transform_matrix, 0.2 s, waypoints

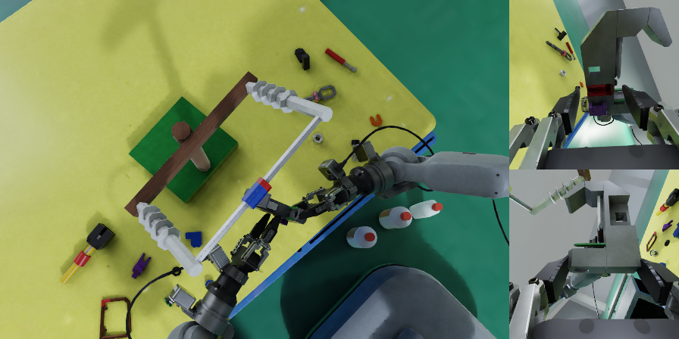R 451 -6 165, 25 93 26, 32 18 -93, 74. L 476 30 160, 24 -97 -10, -32 -17 93, 50. Camera 463 91 957, 14 -13 -98, -67 -74 0
right matrix: 0.915 0.315 0.250 0.451 -0.315 0.175 0.933 -0.006 0.250 -0.933 0.260 0.165; gripper: 0.074
left matrix: 0.916 -0.324 0.237 0.476 0.190 -0.172 -0.967 0.030 0.354 0.930 -0.096 0.160; gripper: 0.050

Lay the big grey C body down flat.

right matrix: 0.916 0.316 0.249 0.451 -0.314 0.176 0.933 -0.006 0.251 -0.932 0.260 0.166; gripper: 0.032
left matrix: 0.916 -0.322 0.240 0.479 0.192 -0.175 -0.966 0.023 0.353 0.930 -0.099 0.159; gripper: 0.049
